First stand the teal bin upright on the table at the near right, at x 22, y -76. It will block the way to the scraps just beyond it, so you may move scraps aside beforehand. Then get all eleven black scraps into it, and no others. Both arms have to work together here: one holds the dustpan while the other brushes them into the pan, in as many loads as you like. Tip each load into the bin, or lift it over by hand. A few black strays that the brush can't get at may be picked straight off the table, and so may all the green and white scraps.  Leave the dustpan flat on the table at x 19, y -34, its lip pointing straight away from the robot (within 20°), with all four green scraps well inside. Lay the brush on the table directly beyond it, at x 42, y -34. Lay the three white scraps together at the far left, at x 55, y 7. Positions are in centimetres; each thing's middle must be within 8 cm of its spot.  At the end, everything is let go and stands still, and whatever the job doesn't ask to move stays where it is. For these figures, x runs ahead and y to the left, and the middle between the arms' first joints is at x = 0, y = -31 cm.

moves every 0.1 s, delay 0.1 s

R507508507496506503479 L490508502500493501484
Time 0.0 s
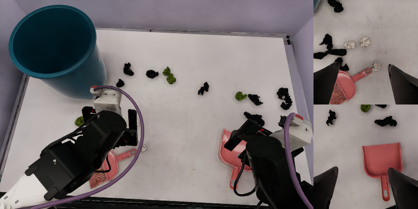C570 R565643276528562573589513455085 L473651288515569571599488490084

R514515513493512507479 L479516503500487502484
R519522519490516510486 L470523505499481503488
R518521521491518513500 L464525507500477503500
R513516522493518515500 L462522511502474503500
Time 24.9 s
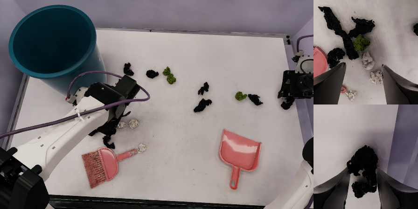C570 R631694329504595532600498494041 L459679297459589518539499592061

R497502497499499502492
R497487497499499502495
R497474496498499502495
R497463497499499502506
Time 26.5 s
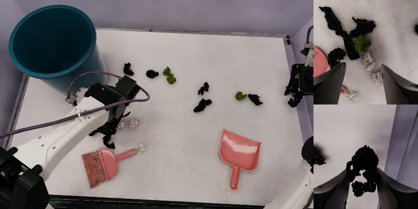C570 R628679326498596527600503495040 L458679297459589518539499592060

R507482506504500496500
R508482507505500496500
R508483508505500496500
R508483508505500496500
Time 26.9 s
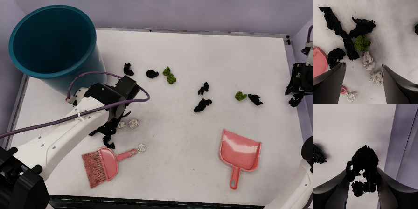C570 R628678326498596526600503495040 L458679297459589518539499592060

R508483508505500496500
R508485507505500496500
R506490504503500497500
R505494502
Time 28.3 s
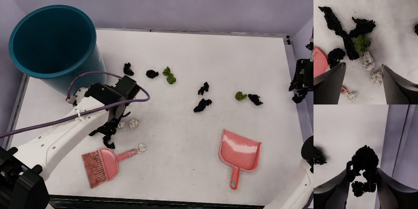C570 R630674328501595531600500496040 L458680297459589518539499592059

L500503499504520507492
L501500501506523508493
L504498507508523507494
L503500511509522506500
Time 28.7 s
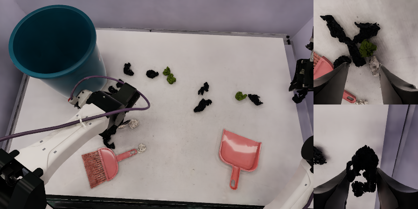C570 R630674328501595531600500496040 L456683294456586526554502584049

L499505514507518505500
L498509516506514504500
L498509518506510502500
L496509518505507501500
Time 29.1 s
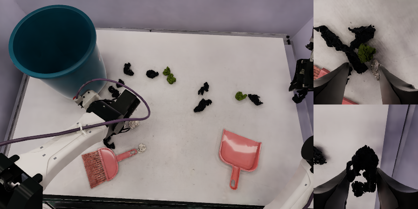C570 R630674328501595531600500496040 L455687296457583535565502576049

L496509515504504500500
L495508515503503500500
L495509513503502501500
L496510511
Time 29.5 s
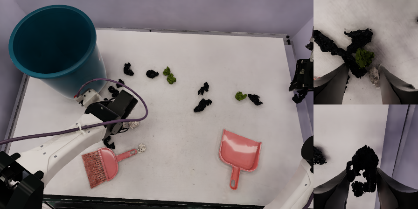C570 R630674328501595531600500496040 L454689298459583538567500574049

L497510509
L498508507
L498508506500501501495
L498508504499501501495
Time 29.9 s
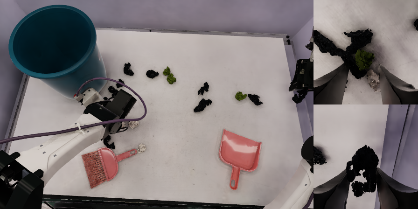C570 R630674328501595531600500496040 L454689300459582540568498573048

L498508504499500501492
L499508503499500501492
L499507503499500501492
L501506503500500500492
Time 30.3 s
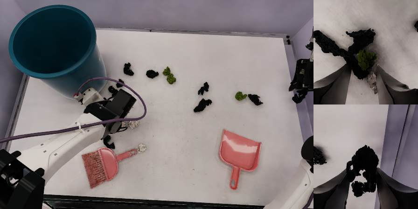C570 R630674328501595531600500496040 L453690300458582540568500573037

L502506503500500499492
L503505502500500498492
L504505502500500498492
L504505502500499497492
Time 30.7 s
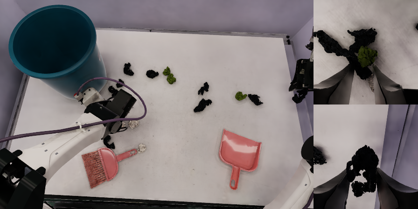C570 R630674328501595531600500496040 L452690300457581540569501573027

L505505502500499497492
L505505502500500497492
L505504502500500497495
L505504502500500497495
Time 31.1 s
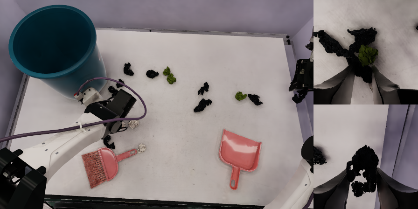C570 R630674328501595531600500496040 L452690300456581540569501573025

L507489499500500497506
L510475496500500497500
L512461494500500497500
L514448491500500497500
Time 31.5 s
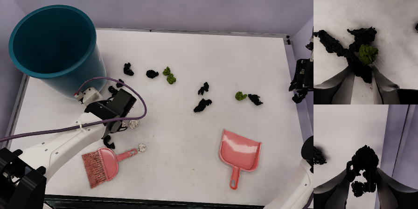C570 R630674328501595531600500496040 L453688301457581539568501573025

L510453491
L508462489501500498506
L504473489
L504479490500500498506
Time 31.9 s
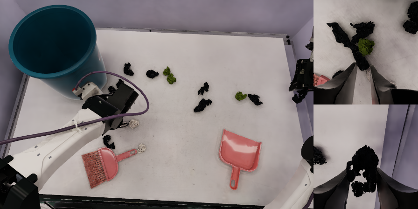C570 R630674328501595531600500496040 L454682300457582538568501574019

L505480493501500498506
L506479494502500497500
L506481496502500498506
L504485498
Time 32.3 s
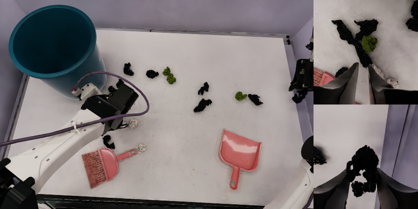C570 R630674328501595531600500496040 L455678299458582539568500574014

L501493499501500499506
L499501498
L498504498499500500506
L498504499
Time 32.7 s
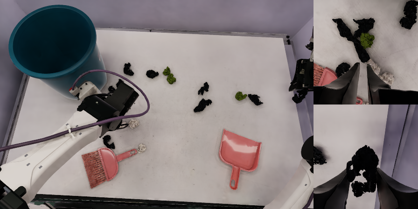C570 R630674328501595531600500496040 L456676299459582540568498574010

L498503499499500501506
L498503499
L498503499499500501506
L498503499
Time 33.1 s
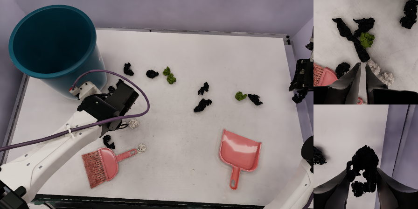C570 R630674328501595531600500496040 L456676299459582540568498574006

L498503499499500501506
L498503499
L499503499500500501506
L499502500
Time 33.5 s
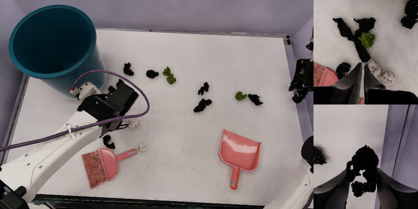C570 R630674328501595531600500496040 L455676298459582539568499574002

L499501501500500500506
L500500502
L500500502501500500506
hold
L501500503496507500490
L502501504491513500500
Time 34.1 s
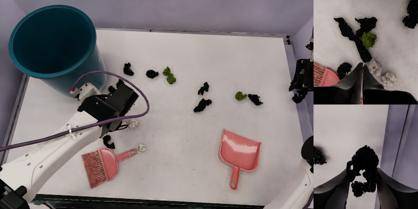C570 R630674328501595531600500496040 L455677298458582539568500573000

L504501506487520499500
L506501509485523498500
L507502511484525498500
L508504509483527498500
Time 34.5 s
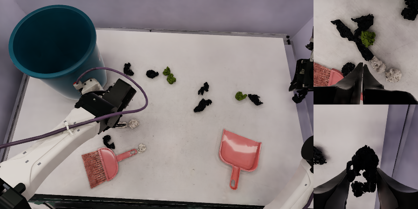C570 R630674328501595531600500496040 L456676299465587536580507560000

L508505507483528498500
L507504506484529497500
L507503506485529497500
L507502506486530496500
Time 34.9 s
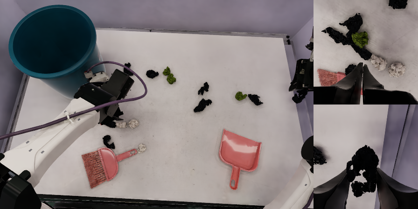C570 R630674328501595531600500496040 L457677302474592531592513538000

L507503506487530496500
L507503506488530495500
L507503507489530495500
L508503508490531494500
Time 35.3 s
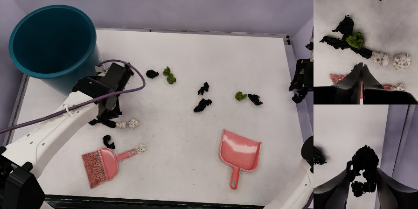C570 R630674328501595531600500496040 L458678303484595526598514511000

L508502508491531494500
L508502507492532493500
L508502508493532493500
L508502508494532492500
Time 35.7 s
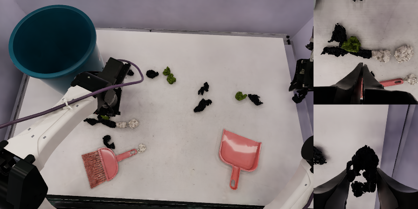C570 R630674328501595531600500496040 L459678304494598521598509484000

L508506509495529492500
L508510509496527492500
L508520508498521493500
L508529509499515494500
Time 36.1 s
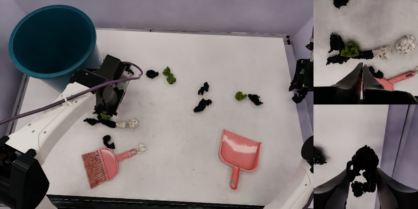C570 R630674328501595531600500496040 L459680305503599516592504461000

L508533509500509495500
L506536507500506496500
L505530504500504496500
L504523502501503496500
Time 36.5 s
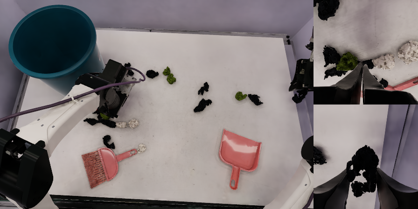C570 R630674328501595531600500496040 L460689305505599515589503455000

L502514496502502496500
L499510490501502496500
L498505485501502496500
L500500500500500500500
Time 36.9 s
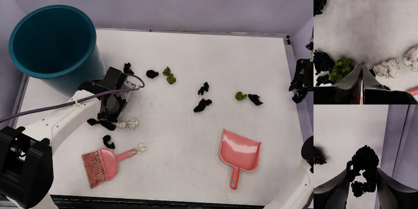C570 R630674328501595531600500496040 L459693302504599514589503454000

L500500500
L502500503
L504500504
L503501504
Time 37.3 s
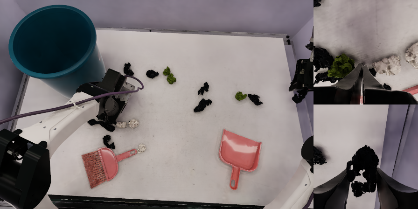C570 R630674328501595531600500496040 L458693301504599514589503454000

L503501505
L503501505
L504501505
L504501504
L503501502
hold
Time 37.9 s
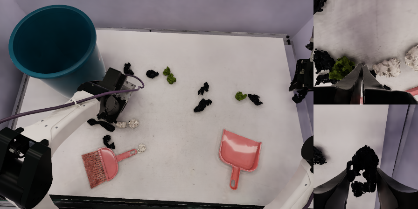C570 R630674328501595531600500496040 L458693302504599515589503454000

hold
hold
hold
hold
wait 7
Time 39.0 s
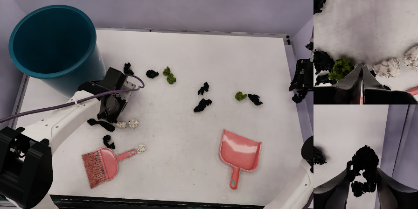C570 R630674328501595531600500496040 L459693302504599514589503454000

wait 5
R486496497 L499498497500500501506
R472492494 L499497494
R460491493 L498497491
R454483501505500498500 L495496488
R454479507509500497500 L494496484
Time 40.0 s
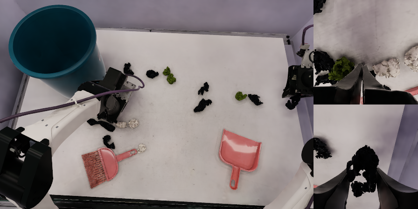C570 R620677322498597523600502497040 L459693302504599514589503454000

R457482507509501497500 L493497481
R459488505508503498500 L494496480
R460492505507503498500 L495496482
R459493504507503499500 L496496487
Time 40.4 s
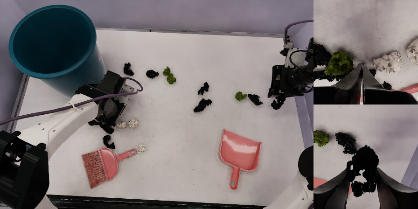C570 R606675321499597525600501499040 L457694298504599513589503454000

R458492504507503499500 L498496491
R457490504507503499500 L499485497
R457490504507503499500 L499475501
R457490503507503499500 L493466505502500500540
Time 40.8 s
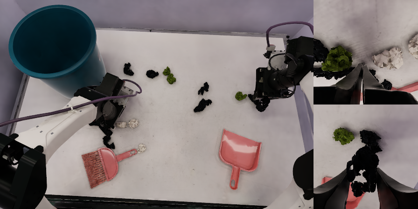C570 R592676320499597525600501499040 L456693297503599512589503454000

R457492502506503499500 L487458511503500499540
R457492501506503499500 L478457514503500499540
R457492501506503500500 L469458513502501500522
R456492500506503500500 L474467507502501501518
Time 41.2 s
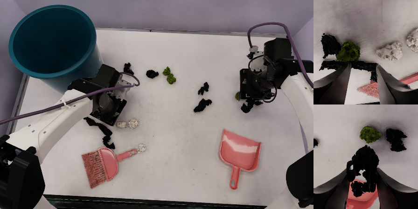C570 R578676318500597526600500500040 L453685302504599513590502456052

R456491500506504500500 L485477500502502501508
R456491500506504500500 L495484495501503500500
R456491499505504500500 L498486496502503500500
R457491498505504500500 L499486498503503500500
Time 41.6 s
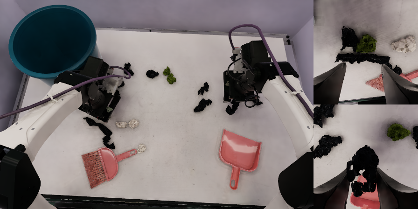C570 R564676317500596526600500501040 L449682303503599511590502457060

R457492498505504500500 L499486499504503500500
R457491497505504500500 L499487500503502500500
R456491497505503500500 L500491500
R456491498504503501500 L500498499
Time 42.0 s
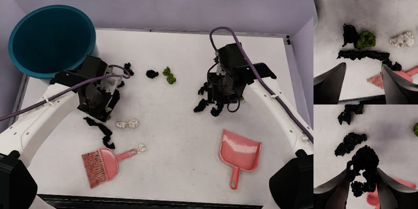C570 R551676315500596527600500501040 L449678303504599514589503455060

R456491498504504501500
R456491500504504501500
R456493500503504500500
R455498498502504499500
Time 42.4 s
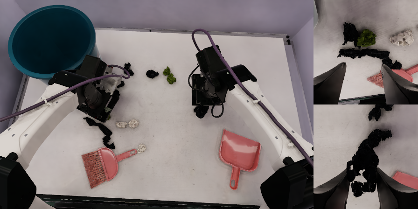C570 R537672313498595530600501502040 L449678302504599514589503455060

R456503497500504499500
R457507495499504498500
R457506494499504498500
R458504495500504498500
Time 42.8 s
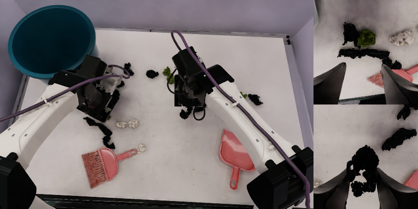C570 R523672312498595530600501502040 L449678302504599514589503455060

R457503494500503498500
R457504494500503498500
R458505494500503498500
R460508493500504498500
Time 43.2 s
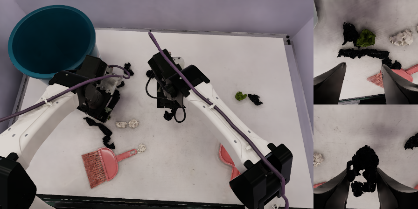C570 R508671310497595531600502502040 L449678302504599514589503455060

R463510493499504498500
R470517494500504497500
R476523495500503497500
R486534497500503497500
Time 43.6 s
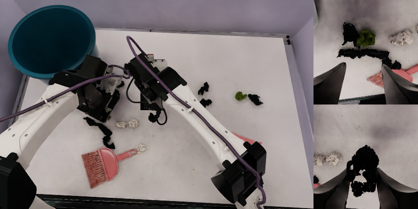C570 R497674308497595530600502502040 L449678302504599514589503455060

R491540501500503498500
R495544504501503498500
R495546505502503498500
R494541507503502499500
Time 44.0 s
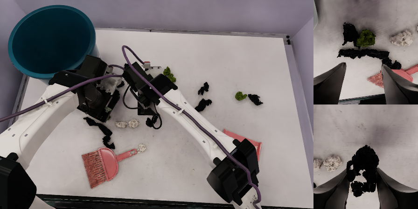C570 R497683306500596528600500501040 L449678302504599514589503455060

R493536507503502500500
R493526507503501500500
R494519506503501500500
R495515505503501500530
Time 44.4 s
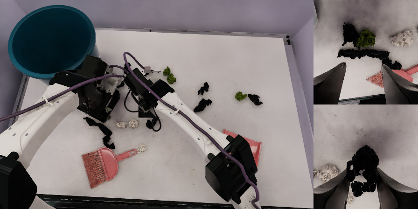C570 R496688307499596529600501500040 L449679302504599514589502454060

R497514504502501499530
R497512503501501499523
R497510503
R497510502
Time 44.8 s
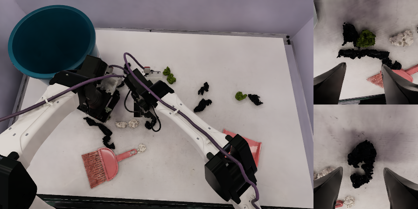C570 R496690308499596529600501500069 L449679302504599514589502454060

R497507502
R498503501
R499489500
R499478499
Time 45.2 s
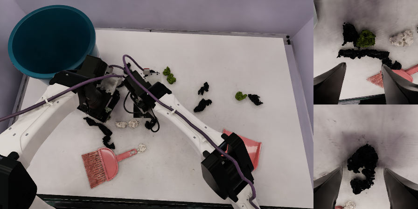C570 R495693308500595530600500500069 L449679302504599514589502454060

R500473499
R500469498
R502471496
R503472494
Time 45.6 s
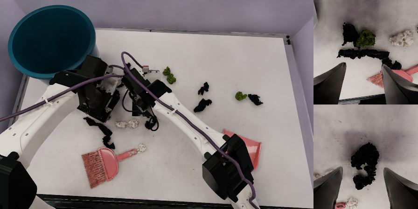C570 R495688308500595531600500499069 L449679302504599514589502454060

R503473495
R503473495
R503474496
R503475496
